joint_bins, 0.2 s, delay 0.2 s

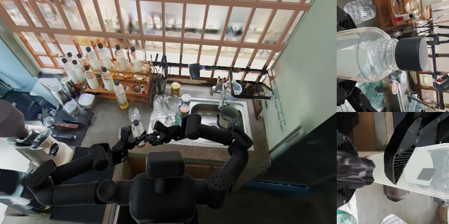R joints -72 -41 68 -125 -80 59 -2, 372 86 153, 14 69 -71, 98 -18 1, 44. L joints 79 86 65 -156 88 14 38, 400 156 215, 82 -38 -43, -42 -91 -1, 66. Camera -169 -21 1292, 55 0 -84, 1 -100 0

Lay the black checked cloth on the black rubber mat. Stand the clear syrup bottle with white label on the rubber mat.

135 127 128 128 137 127 132 47 128 128 128 128 128 128 128 118
